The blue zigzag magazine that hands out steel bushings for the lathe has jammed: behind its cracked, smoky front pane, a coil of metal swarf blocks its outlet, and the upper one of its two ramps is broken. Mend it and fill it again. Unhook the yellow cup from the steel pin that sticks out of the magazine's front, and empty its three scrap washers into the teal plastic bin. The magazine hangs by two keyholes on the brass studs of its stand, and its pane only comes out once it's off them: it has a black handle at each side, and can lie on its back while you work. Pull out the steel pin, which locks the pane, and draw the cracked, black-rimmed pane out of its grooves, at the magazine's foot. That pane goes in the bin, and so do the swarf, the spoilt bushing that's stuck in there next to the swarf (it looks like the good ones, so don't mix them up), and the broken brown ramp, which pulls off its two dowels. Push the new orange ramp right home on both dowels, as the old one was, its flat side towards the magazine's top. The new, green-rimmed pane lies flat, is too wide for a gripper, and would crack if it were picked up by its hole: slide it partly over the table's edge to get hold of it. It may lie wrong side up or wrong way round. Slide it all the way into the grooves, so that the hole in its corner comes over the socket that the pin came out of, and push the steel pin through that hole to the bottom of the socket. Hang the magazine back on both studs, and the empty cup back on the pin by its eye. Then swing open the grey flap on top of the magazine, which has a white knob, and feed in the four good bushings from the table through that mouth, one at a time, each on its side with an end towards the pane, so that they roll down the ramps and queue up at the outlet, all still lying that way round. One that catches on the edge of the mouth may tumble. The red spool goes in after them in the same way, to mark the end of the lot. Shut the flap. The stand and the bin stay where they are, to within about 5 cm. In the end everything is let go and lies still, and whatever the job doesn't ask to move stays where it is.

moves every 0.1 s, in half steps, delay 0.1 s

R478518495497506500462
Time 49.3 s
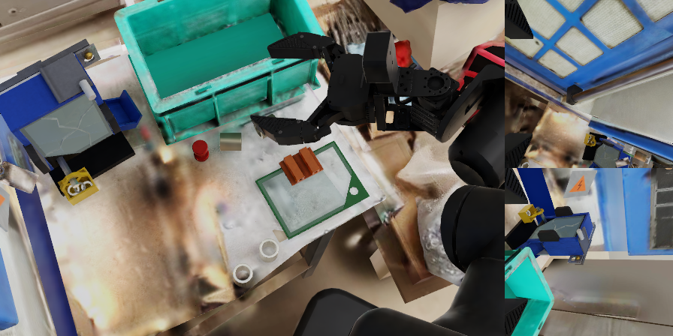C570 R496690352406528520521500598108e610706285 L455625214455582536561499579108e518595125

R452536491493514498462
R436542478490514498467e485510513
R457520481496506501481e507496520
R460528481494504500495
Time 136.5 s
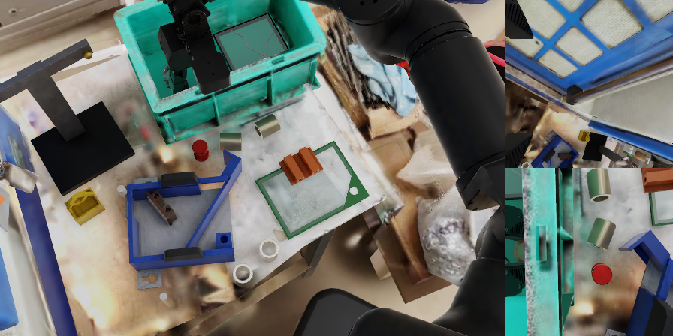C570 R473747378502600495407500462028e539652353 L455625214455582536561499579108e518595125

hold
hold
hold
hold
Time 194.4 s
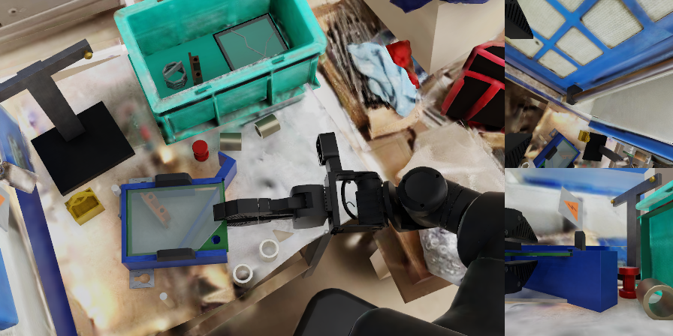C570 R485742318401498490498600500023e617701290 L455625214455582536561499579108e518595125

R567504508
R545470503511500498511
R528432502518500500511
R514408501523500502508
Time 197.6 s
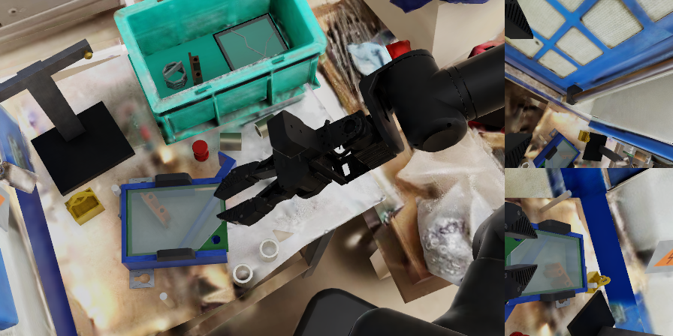C570 R485727314423560476481514597033e610649347 L455625214455582536561499579108e518595125

R451466379511464519500e411506544
R463466392506470519500e425510530
R477474415503478513500e443512520
R487484448501488507500e467508510
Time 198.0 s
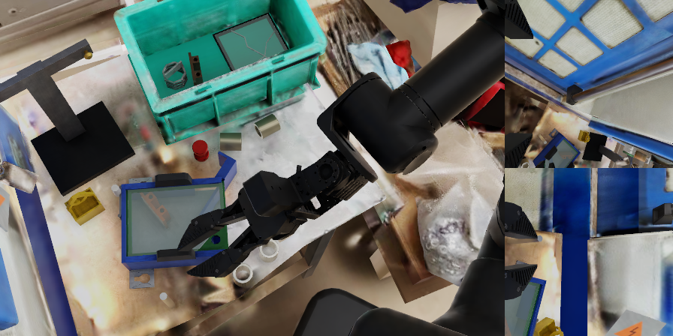C570 R474719290423551462456501590033e593650355 L455625214455582536561499579108e518595125

R496494480e487502503
hold
hold
hold
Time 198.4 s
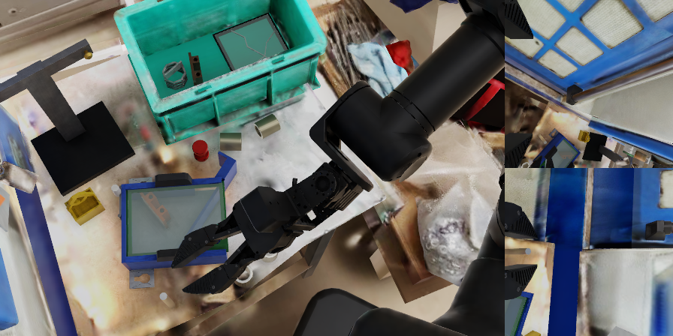C570 R474719288423550460454500589033e589651357 L455625214455582536561499579108e518595125

hold
R492528497
R482556492
R487566488
R483564486
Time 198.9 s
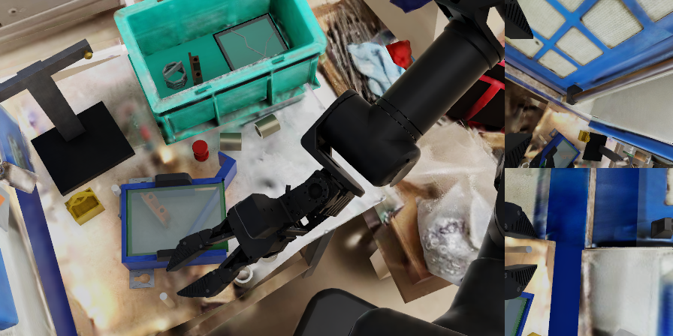C570 R471724287423549460454499589033e584653358 L455625214455582536561499579108e518595125

R474564482
R471552478
R469536479
R478518487
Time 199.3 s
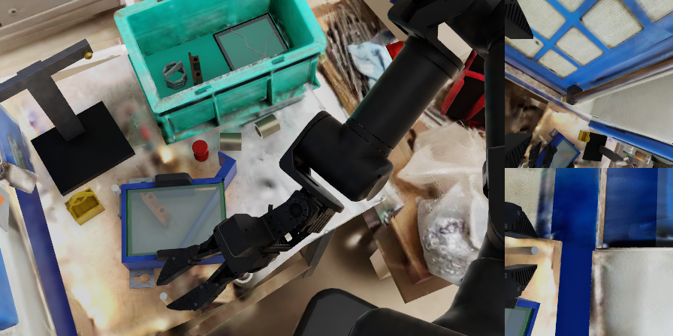C570 R465735283423550460454500589033e572659358 L455625214455582536561499579108e518595125

R490508495
R497504500500502500466
R498502501500502500466
R500502500500500500476
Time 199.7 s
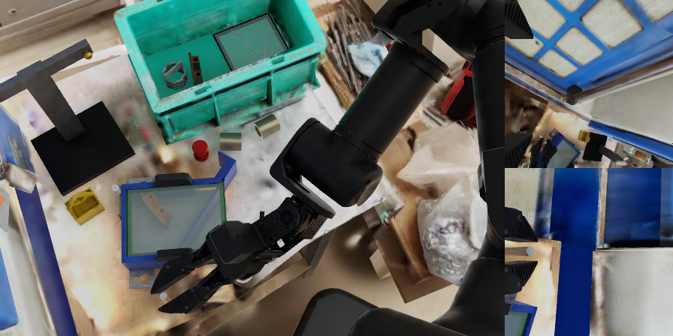C570 R463736282423550460454500589011e568660358 L455625214455582536561499579108e518595125

R500502500500500500490
R498502501500500500490
R498502501500500500489
R500458500
R500412500
R496380501
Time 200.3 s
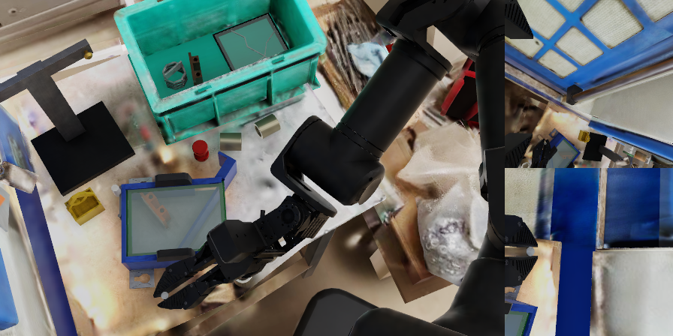C570 R464732282424551460454501589011e570658358 L455625214455582536561499579108e518595125

R495378504
R513400528
R530420551
R539462567501506502490
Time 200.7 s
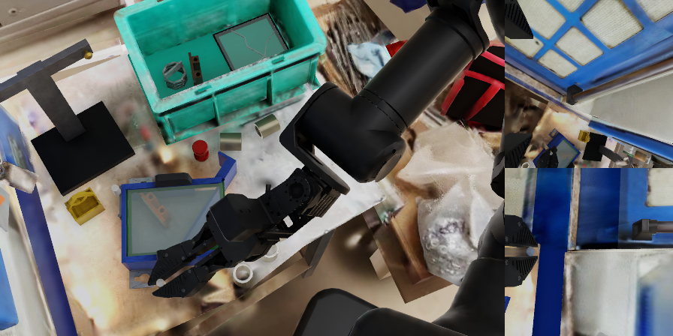C570 R468711286424550459453501588011e585650357 L455625214455582536561499579108e518595125

R539488564501506502490
R544506560502506499490
R544508560500508500490
R544506557500506500490
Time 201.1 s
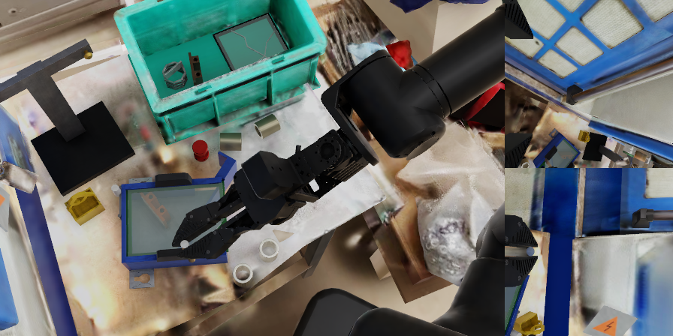C570 R475709297422550462456499590011e601647352 L455625214455582536561499579108e518595125

R541508551499506498490
R523506536
R511520519
R508530509
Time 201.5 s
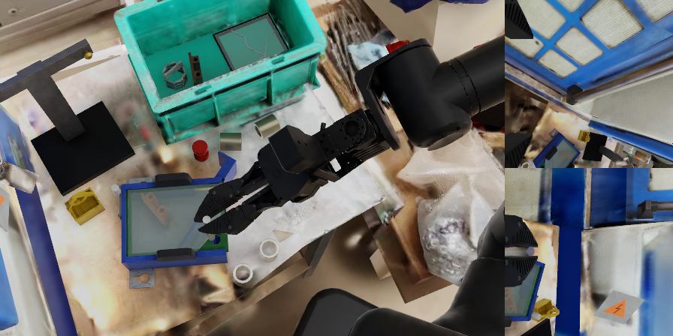C570 R481710306421550464459499591011e612646346 L455625214455582536561499579108e518595125

R509536508
R507526505
R504520502
R503518500
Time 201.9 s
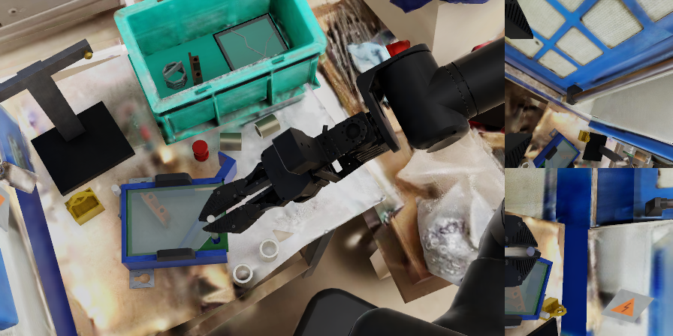C570 R482715307421550464459500591011e611646347 L455625214455582536561499579108e518595125

R501518502
R501518502
R500516500
R500516500
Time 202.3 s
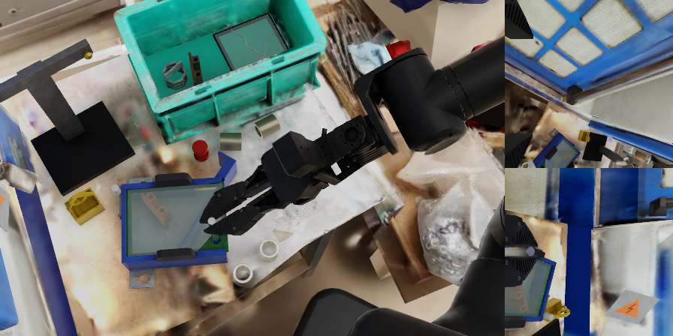C570 R482718307421550464459500591011e609646348 L455625214455582536561499579108e518595125

R500514500
R503510500
R503504500
hold
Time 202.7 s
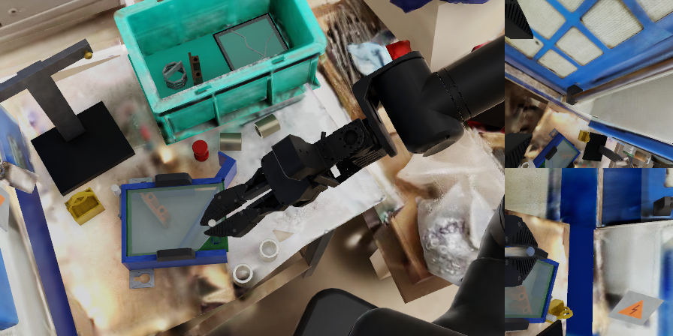C570 R482720307421550464459500591011e608647349 L455625214455582536561499579108e518595125

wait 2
R498504501
R498506501
R500510500
R500512500
R502512499
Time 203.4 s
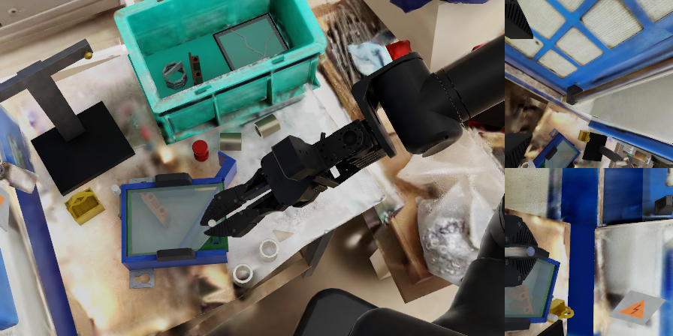C570 R482722307421550464459500591011e608647349 L455625214455582536561499579108e518595125

R502512499
R500508500
R500504500
hold
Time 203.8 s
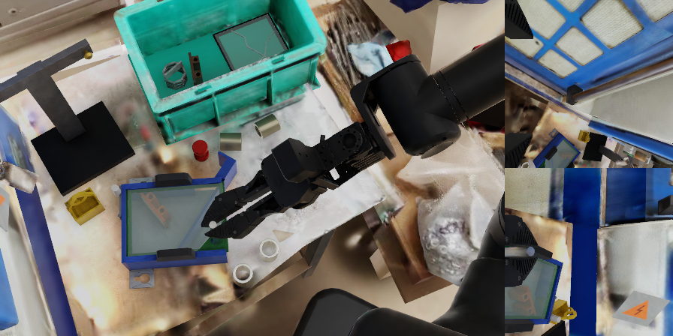C570 R482723307421550464459500591011e606647350 L455625214455582536561499579108e518595125

hold
R500518500
R500530500
R502530499
R502524499
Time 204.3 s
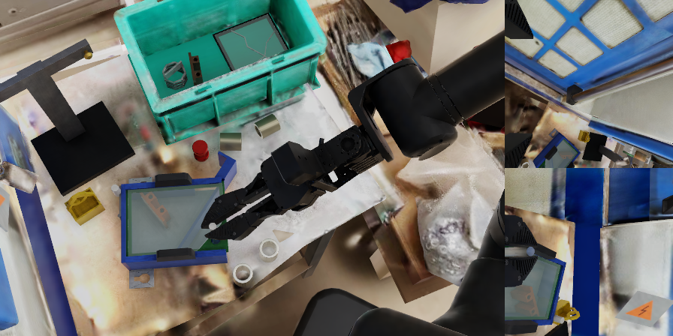C570 R482727307421550464459500591011e604648351 L455625214455582536561499579108e518595125

R502520499
R502520499
R500516500
R500514500
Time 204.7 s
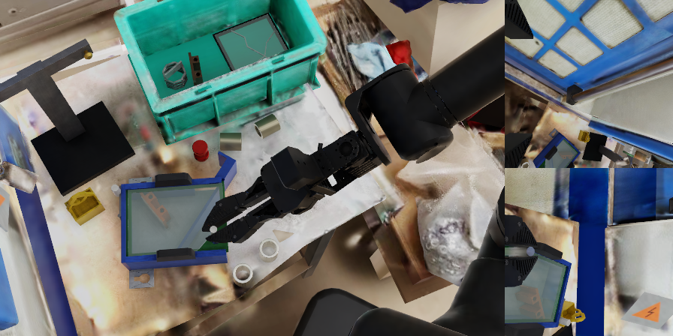C570 R482731307421550464459500591011e601649352 L455625214455582536561499579108e518595125

R500514500
R502514499
R502512499
R500506500
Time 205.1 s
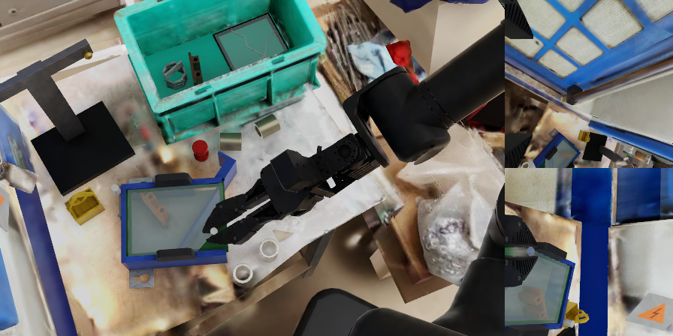C570 R482733307421550464459500591011e600650353 L455625214455582536561499579108e518595125

R501504502
R503504500
R503504500
R501504502
R501504502
R501504502
R501504502
R503504500
R503504500
R501504502
R501504502
R501504502
R501504502500500500523
R503504500500500500523
R503502500500500500520
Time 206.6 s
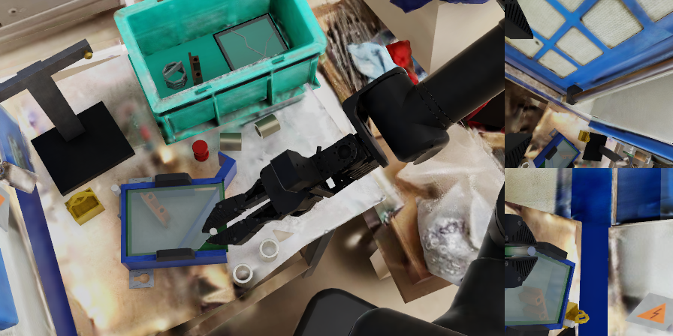C570 R482734307421550464459500591026e599650353 L455625214455582536561499579108e518595125

R500498500500500500508
hold
hold
hold
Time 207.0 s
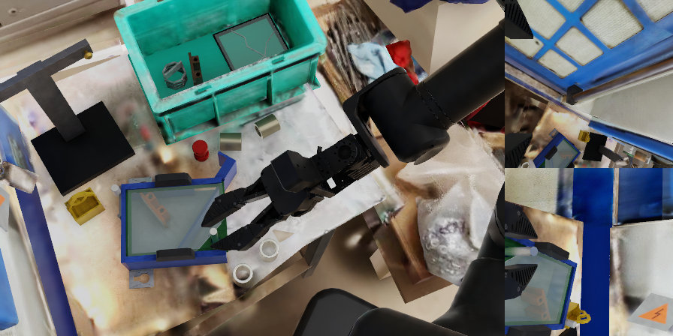C570 R482734307421550464459500591033e602649352 L455625214455582536561499579108e518595125

hold
R517476523500504494509
R535454547501510489509
R505460567501518483507
R475482569500522476500
R473488542503512485500
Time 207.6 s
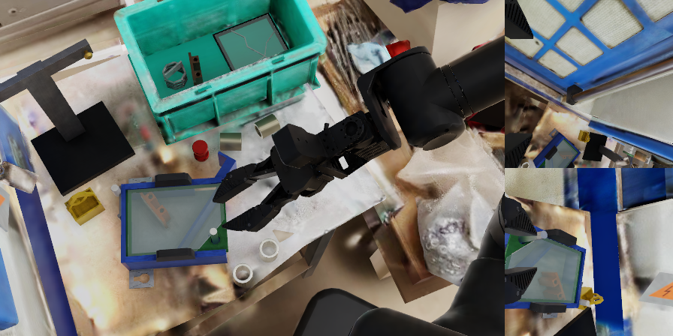C570 R486730317425560471468506595041e609646348 L455625214455582536561499579108e518595125

R470488533505510485500
R468498546505516472500
R456492543508514469500
R453490538511510470500
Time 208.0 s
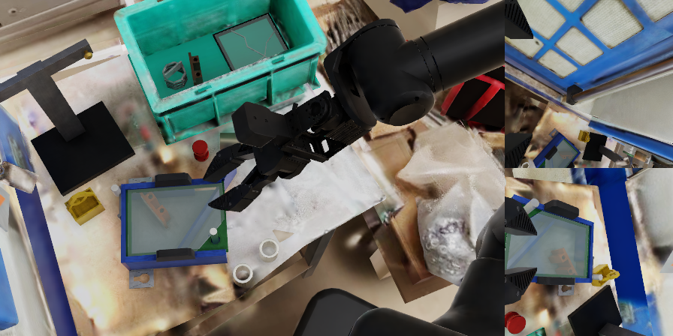C570 R482730325435574480480509598041e600646353 L455625214455582536561499579108e518595125

R454492526511506467500
R456492522512506468500
R466490513507502484500
R472494508507502484500
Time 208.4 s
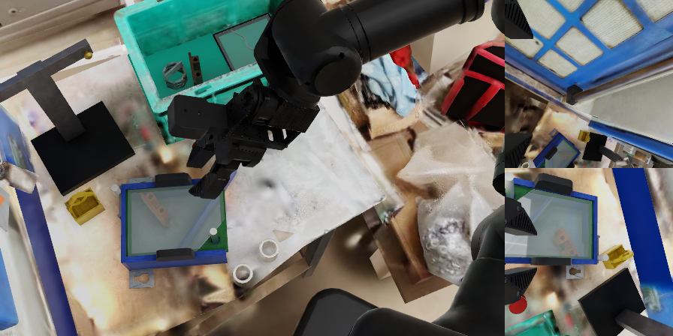C570 R475730330453588489487506599041e578645359 L455625214455582536561499579108e518595125

R478502508509504477500
R469496503507500481500
R480496507505500490500
R485498507505502490500
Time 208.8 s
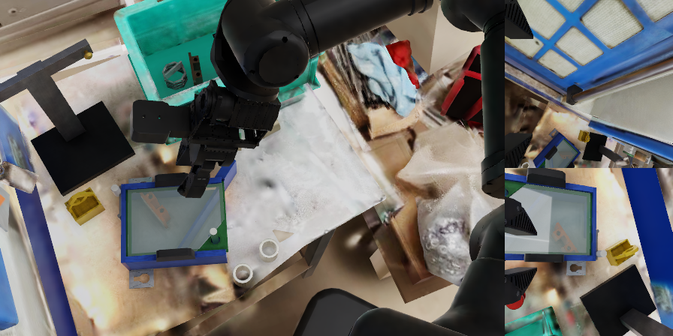C570 R471730331466594493489503599041e563642360 L455625214455582536561499579108e518595125

R488500505504502486500
R483500504505502488500
R485502507505502488500
R487502506504502486500
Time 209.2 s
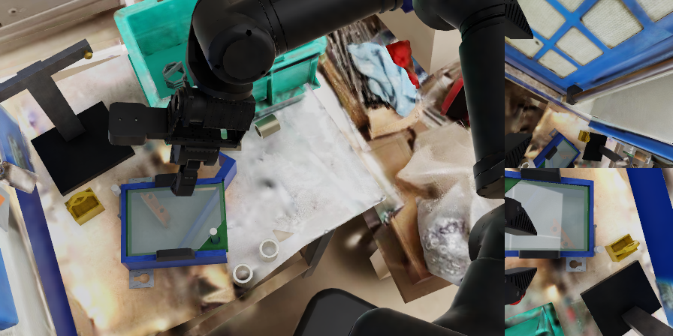C570 R469730332474597496491501600041e554641359 L455625214455582536561499579108e518595125

R487500506505502490500
R493500504
hold
hold
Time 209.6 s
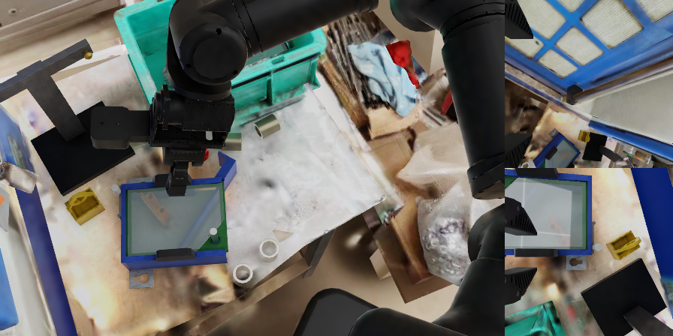C570 R467730332479598499492500600041e548640357 L455625214455582536561499579108e518595125

hold
R497520503
R491542502
R492554499
R494556500
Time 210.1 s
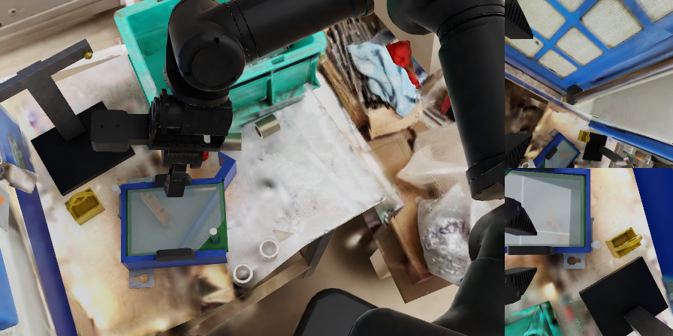C570 R465736333479598499492499600041e547641357 L455625214455582536561499579108e518595125

R497536500
R502518499
R499506498500500500460
R499504498500500500460
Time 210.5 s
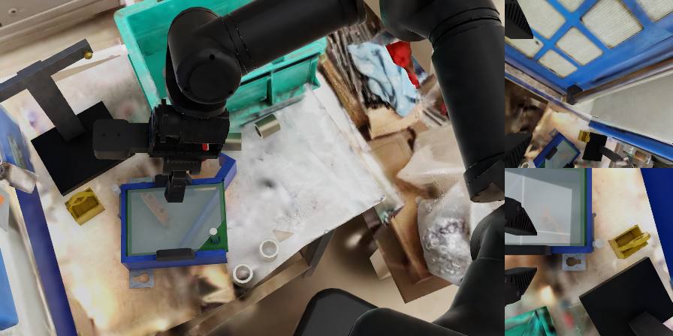C570 R465741333480598499492499600037e545643356 L455625214455582536561499579108e518595125

R500502500500500500469
R498502501500500500488
R498502501500500500489
R498502501500500500489
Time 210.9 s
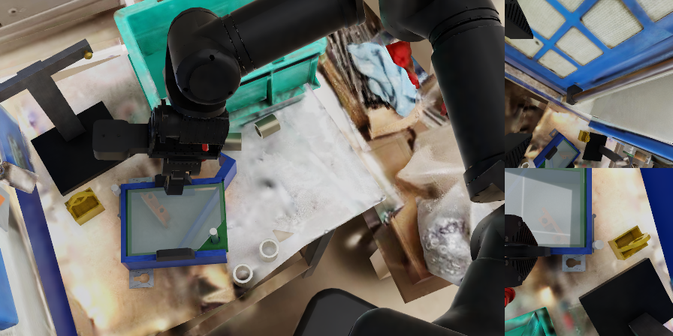C570 R465741332480598499492500600012e545643356 L455625214455582536561499579108e518595125

R498470501
R498440501
R493414501500502506490
R484402500501502510490
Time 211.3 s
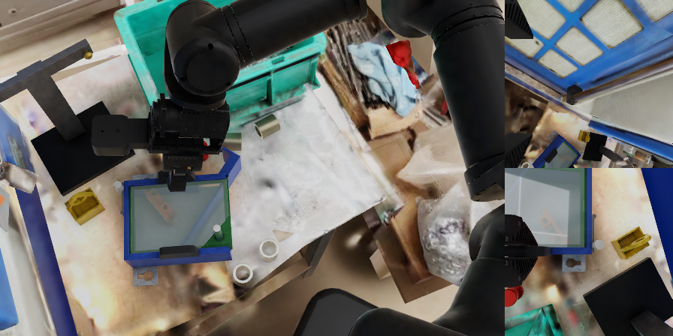C570 R467735333481598499492500600012e547641357 L455625214455582536561499579108e518595125

R482428500501508523490
R477456498502516536490
R487476498500518537490
R490484495502516536490
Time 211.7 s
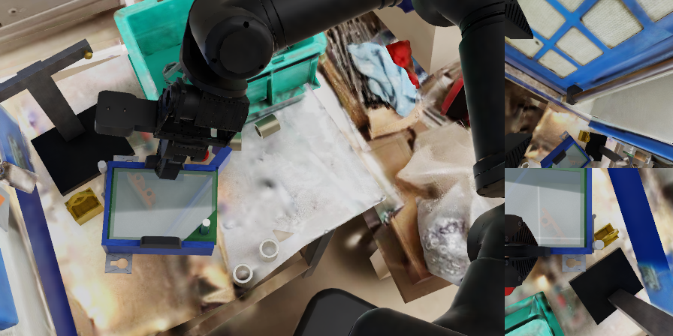C570 R463723333462592503502497600012e558640359 L455625214455582536561499579108e518595125

R489484496502518536490
R489484496500518537490
R489484496500516537490
R492486497502518536490
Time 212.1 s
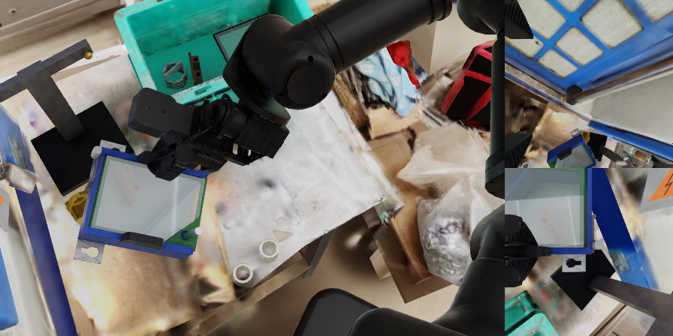C570 R461720334443581510514497599012e570644360 L455625214455582536561499579108e518595125

R492488494502518536490
R491488492500516537490
R492490494500516534490
R493490495500518534490
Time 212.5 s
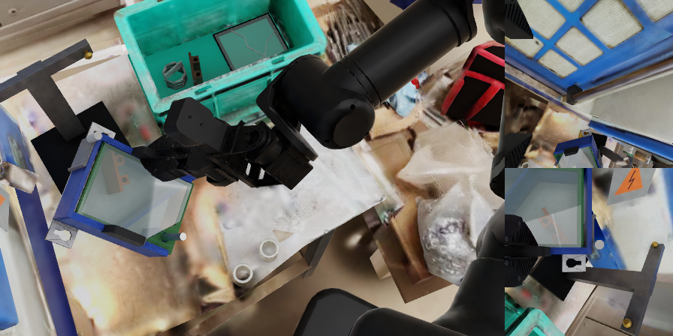C570 R458718335424561523529501596012e577650359 L455625214455582536561499579108e518595125

R492488494500516537490
R491490489500514537490
R490492495500516534490
R489490496503518534490
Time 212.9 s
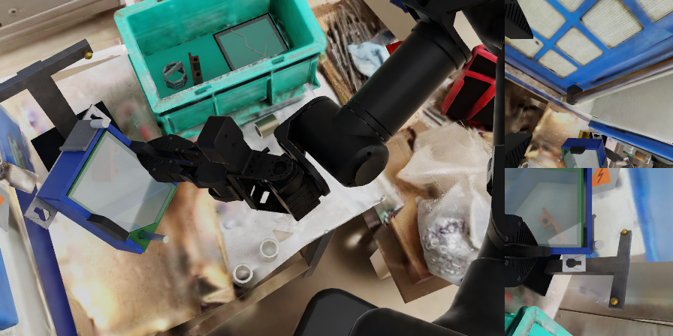C570 R457716335415542533539507592012e574657358 L455625214455582536561499579108e518595125

R486486496504518536490
R485486495506518534490
R483486499509520532490
R477482501510522531490
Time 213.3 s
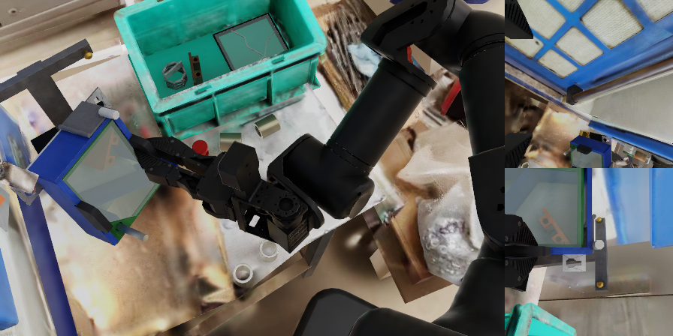C570 R455714337415518550552513584012e562669355 L455625214455582536561499579108e518595125

R475478505513524528490
R474476509518524524490e462566459
R473476515520526517490e498586449
R479480521520530512490
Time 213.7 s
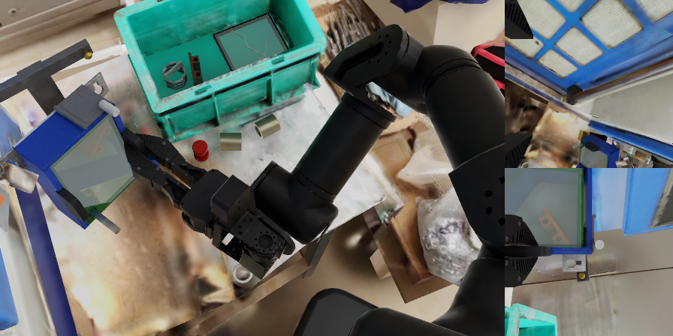C570 R451711338423500563563511577012e554681348 L455625214455582536561499579108e518595125

R482484526521534509490
R481484524522532507490e497580426
R481492527518528506490
R484500530514522504490
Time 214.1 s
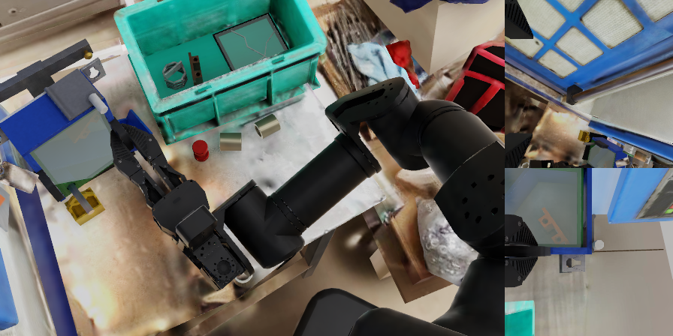C570 R447710344440485578579502561012e553697335 L455625214455582536561499579108e518595125

R484496524511516504490
R487496516507508505490e498524467
R489498512e509524471
R496502511
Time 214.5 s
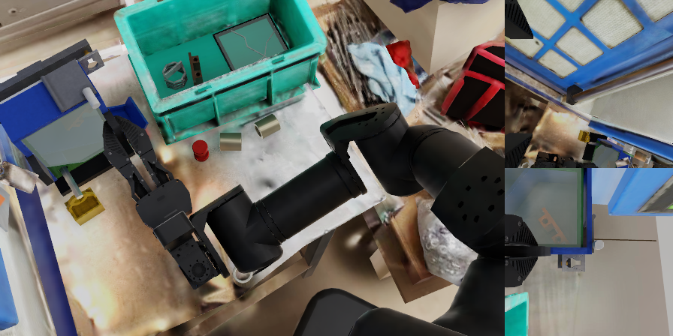C570 R444711347445480581583499556012e551702329 L455625214455582536561499579108e518595125

R496500511
R494496508
R494494508e513522473
R492492507e517526467
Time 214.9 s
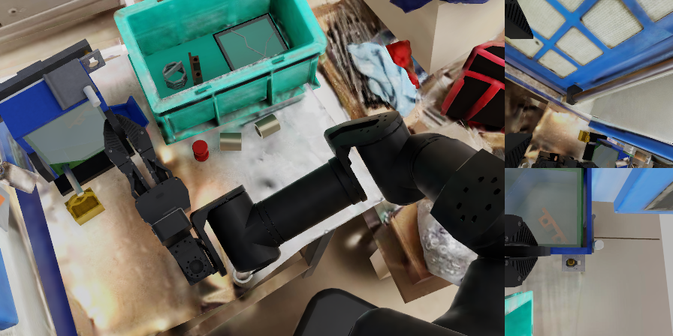C570 R443713349445480581583498556012e552704326 L455625214455582536561499579108e518595125

R501496507
R502494506
R498486501
R499486498
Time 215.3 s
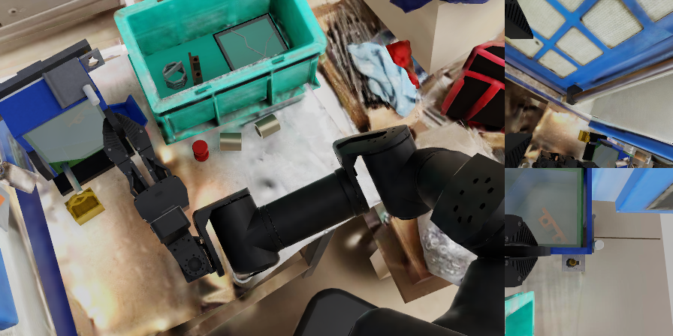C570 R443715350446481582583499555012e554707322 L455625214455582536561499579108e518595125

R499486498
R497486500
R497484500
R497484500
R497484500
R499484498
R499484498
R497484500
R497484500
R498486501
R497490503
R497488503
R497486500e507508489
R497484500e507508489
R500488500
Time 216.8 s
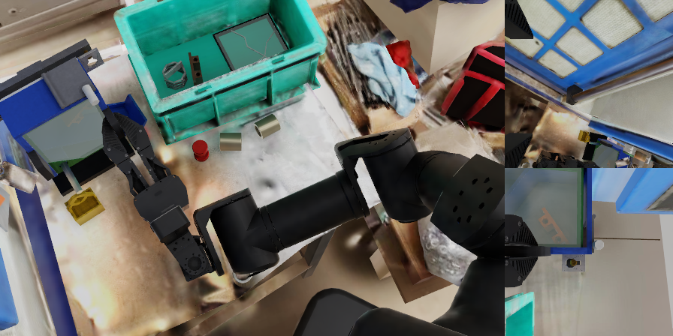C570 R443715350446480582583499555012e554707321 L455625214455582536561499579108e518595125

R498486501
R497484500
R499484498
R499484498
R499484498
R497484500
R497484500
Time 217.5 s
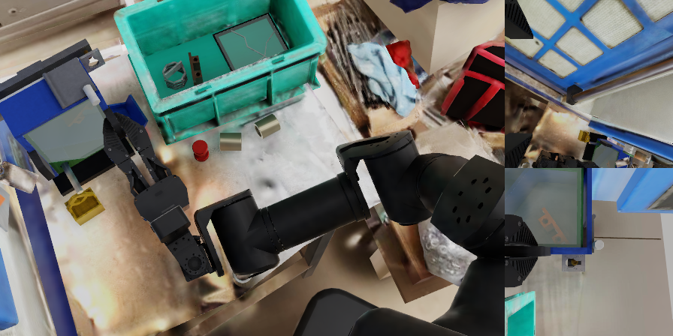C570 R443715350446480582583499555012e554708321 L455625214455582536561499579108e518595125

R497488500
R499488498
R499488498
R497488500
R497488500
R497488500
R497488500
R499488498
R499490498
R499494498
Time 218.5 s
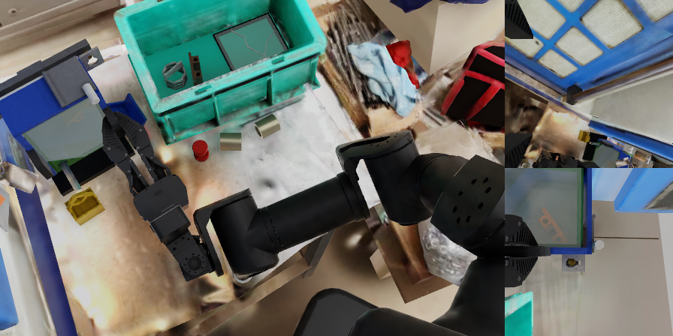C570 R443714350446480582583499555012e554708321 L455625214455582536561499579108e518595125

R500496500
R498496501
R498496501
R500496500
R500496500
R500496500
R500496500
R500496500
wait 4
R495500507
R492500512
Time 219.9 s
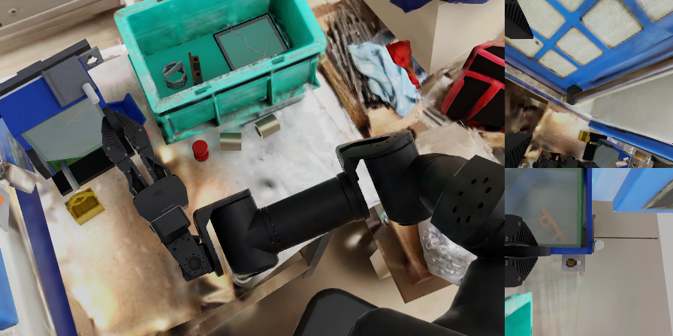C570 R443714350446479581583500555012e554708320 L455625214455582536561499579108e518595125

R492502512
R493504511e507510484
R492504512e509512479
R495504515
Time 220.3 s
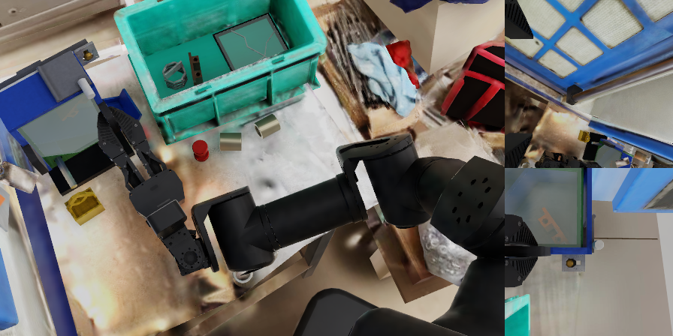C570 R441713352445479581583500556012e554708319 L455625214455582536561499579108e518595125

R496504514
R498504507
hold
hold
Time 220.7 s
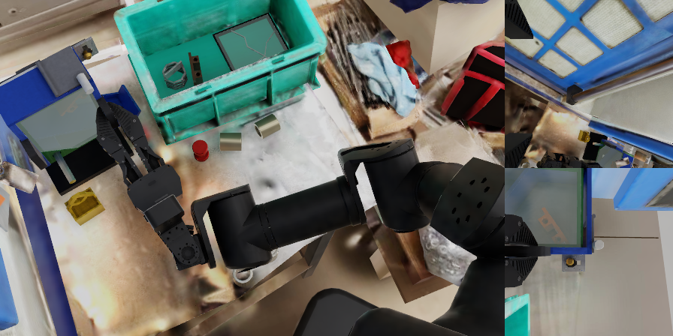C570 R440714354446479581583500555012e553709318 L455625214455582536561499579108e518595125

hold
R500512500
R500518500
R500520500
R500512497
R502512499e507508484
